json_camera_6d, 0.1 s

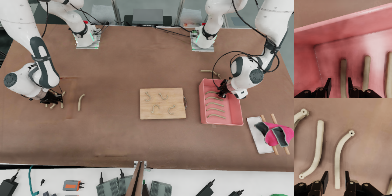R -643 29 928, -1 32 95, 95 -28 11, 35. L 544 -50 965, 4 18 98, -27 95 -16, 35. Camera 932, 0 -32 -95
{"right": {"position": [-0.643, 0.029, 0.928], "rotation": [-0.303, -0.903, 0.303, 0.953, -0.285, 0.105], "gripper": 0.035}, "left": {"position": [0.544, -0.050, 0.965], "rotation": [0.962, 0.259, -0.087, -0.270, 0.949, -0.163], "gripper": 0.035}}

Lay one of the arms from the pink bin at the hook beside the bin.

{"right": {"position": [-0.643, 0.029, 0.928], "rotation": [-0.303, -0.903, 0.304, 0.953, -0.285, 0.105], "gripper": 0.035}, "left": {"position": [0.544, -0.042, 0.975], "rotation": [0.962, 0.259, -0.086, -0.270, 0.948, -0.170], "gripper": 0.035}}
